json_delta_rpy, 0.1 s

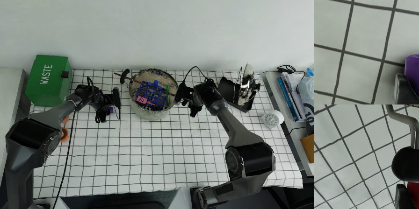R 370 -308 136, 28 -21 -94, 86 -38 34, 29. L 399 69 19, 14 -23 -96, -99 -12 -12, 29. Camera -1 12 864, 44 -19 -88, -10 -98 16

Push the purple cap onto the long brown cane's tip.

{"right": {"grip": 0.00}, "left": {"position": {"x": 8.1, "y": 2.8, "z": 14.0}, "rotation": {"roll": 0.3, "pitch": -2.1, "yaw": -1.2}, "grip": 0.00}}
